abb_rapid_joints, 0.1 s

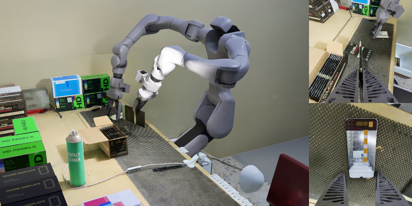R joints 28 -58 -140 -94 -72 47 6, 519 -329 19, 19 8 -98, -40 92 0, 88. L joints 12 61 67 -127 -85 66 -2, 472 18 182, 24 -52 -82, -90 -43 0, 8. Camera 950 1628 829, -32 -88 -34, -94 34 0
T_ROB_R: MoveAbsJ [27.6,-57.6,-140.1,-94.0,-72.2,46.5,5.9], vmax, fine, tool0;
T_ROB_R: g_MoveTo 88.0;
T_ROB_L: MoveAbsJ [12.2,61.3,67.0,-127.1,-85.5,65.7,-2.4], vmax, fine, tool0;
T_ROB_L: g_MoveTo 7.8;

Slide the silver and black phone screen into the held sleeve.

T_ROB_R: MoveAbsJ [27.5,-57.5,-140.0,-94.0,-71.5,46.5,6.5], vmax, fine, tool0;
T_ROB_R: g_MoveTo 84.1;
T_ROB_L: g_MoveTo 2.1;
